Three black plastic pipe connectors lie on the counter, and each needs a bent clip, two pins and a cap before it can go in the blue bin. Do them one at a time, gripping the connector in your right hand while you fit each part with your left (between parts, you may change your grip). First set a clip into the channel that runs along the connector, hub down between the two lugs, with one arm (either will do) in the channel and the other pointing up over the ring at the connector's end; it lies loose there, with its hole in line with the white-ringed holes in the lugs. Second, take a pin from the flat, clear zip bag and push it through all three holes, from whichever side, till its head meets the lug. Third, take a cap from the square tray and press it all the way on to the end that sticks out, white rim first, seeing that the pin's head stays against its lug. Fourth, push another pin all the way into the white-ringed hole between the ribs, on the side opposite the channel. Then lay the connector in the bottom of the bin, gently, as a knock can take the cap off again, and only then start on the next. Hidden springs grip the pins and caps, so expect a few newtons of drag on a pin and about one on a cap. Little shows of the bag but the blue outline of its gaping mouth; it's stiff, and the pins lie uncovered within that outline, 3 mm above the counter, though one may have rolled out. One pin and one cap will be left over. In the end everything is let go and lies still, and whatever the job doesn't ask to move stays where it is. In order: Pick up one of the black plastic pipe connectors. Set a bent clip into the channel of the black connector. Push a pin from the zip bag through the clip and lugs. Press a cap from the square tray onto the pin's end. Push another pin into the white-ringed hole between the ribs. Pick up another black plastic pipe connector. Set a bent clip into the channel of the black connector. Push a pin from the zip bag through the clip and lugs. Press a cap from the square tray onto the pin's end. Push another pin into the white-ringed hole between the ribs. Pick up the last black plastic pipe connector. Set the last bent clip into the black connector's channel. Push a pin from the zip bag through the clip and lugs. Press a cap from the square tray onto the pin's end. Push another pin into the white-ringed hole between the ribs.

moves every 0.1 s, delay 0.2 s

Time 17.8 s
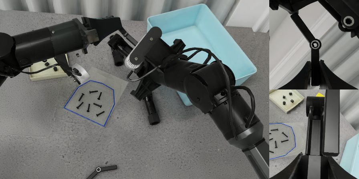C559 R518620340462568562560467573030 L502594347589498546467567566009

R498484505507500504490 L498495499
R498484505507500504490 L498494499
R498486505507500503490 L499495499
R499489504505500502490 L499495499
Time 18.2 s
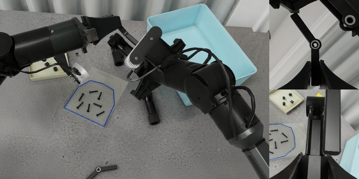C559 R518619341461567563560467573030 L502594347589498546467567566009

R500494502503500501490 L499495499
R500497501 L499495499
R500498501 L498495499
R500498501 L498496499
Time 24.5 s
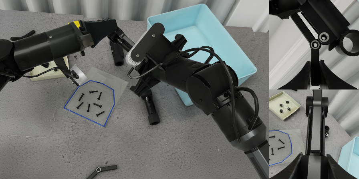C559 R518616342459563566561465571030 L500598349588492546470566569009

L500504502
L500505503
L500506503
L501507503
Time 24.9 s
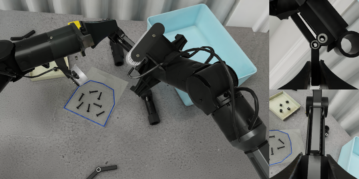C559 R518616342460563566561465571030 L500599349588492546470566569009

L501506503
L500505503
L500502501
hold
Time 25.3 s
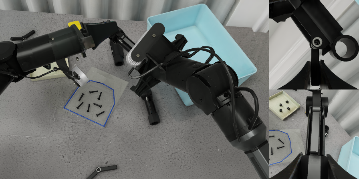C559 R518616342460563566561465571030 L501601350589492546470566569009

hold
hold
hold
L500500500501499500514
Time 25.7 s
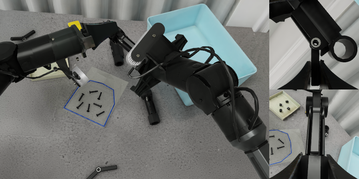C559 R518616342460563566561465571030 L500601350588492546470567568009

L500500500501499500514
L491501497501499501510
L482501492
L469497489500498499500
L459492487502496497500
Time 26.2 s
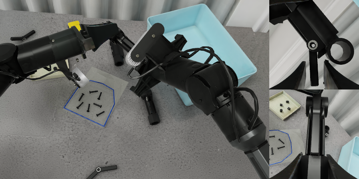C559 R518616342460563566561465571030 L499603351588493547469567568021

L456479508501487491500
L457469530500478485500
R506511498497499500490 L454466549496470481500
R511521497494498501490 L449469557493466479500
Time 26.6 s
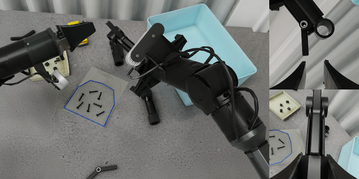C559 R518616342460563566561465571030 L486601351583489555466568565021

R520538492490496503490 L446480556488466479500
R526551488487495505490 L447492553484468479500
R528551486488496508490 L452508546479472480500
R526546486490498510490 L459517538476476481500
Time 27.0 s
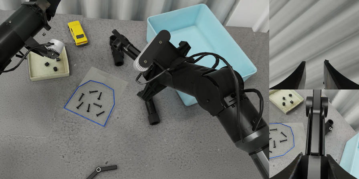C559 R523624340457567561560470574030 L469593369552480583462582543021

R521535488493500511490 L472527528474481481500
R517528489495501511490 L482533520473485481500
R511520491496501510490 L494539511472490482500
R507516492496501509490 L502542505471494482500
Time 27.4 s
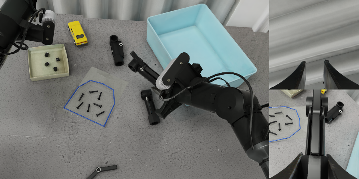C559 R533637336451568555561481577030 L453605382519503598476597502021

R501511494495500507490 L512543498471497482500
R497509494495499505490 L519543493472499482500
R494507495495499504490 L525543486472501482500
R494508494494499504490 L528542482471501482500
